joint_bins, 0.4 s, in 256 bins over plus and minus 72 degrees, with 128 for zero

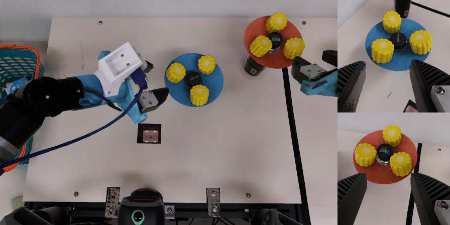R joints -29 71 -60 42 50 -58, 357 -332 386, 75 18 -64, 23 -97 0, 55. L joints -29 84 -63 -45 36 61, 324 9 351, 40 -67 -62, -86 -50 -1, 55. Camera 110 -29 841, 27 1 -96, 1 -100 -1

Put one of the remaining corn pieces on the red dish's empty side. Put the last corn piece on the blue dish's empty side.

128 128 128 128 128 127 152 128 128 127 129 128 127 151
